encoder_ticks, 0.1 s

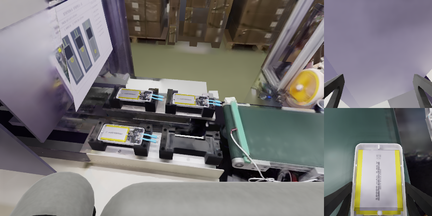R joints -42 82 -91 -42 107 -10 -40, 289 -730 204, 65 -19 -73, -27 -96 1, 67. L joints 44 17 125 -132 27 -37 -84, 162 463 503, 91 25 -32, -34 3 -94, 89. Torso joints 668. Base. Camera 62 59 676, 69 -1 -72, 0 -100 1
1572,2976,1013,1574,3269,1929,1588,67,2551,2239,3469,550,2359,1626,1095,89,668,0,0,2048

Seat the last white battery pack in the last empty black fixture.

1523,2998,994,1532,3244,1953,1592,55,2551,2239,3469,550,2359,1626,1095,89,668,0,0,2048
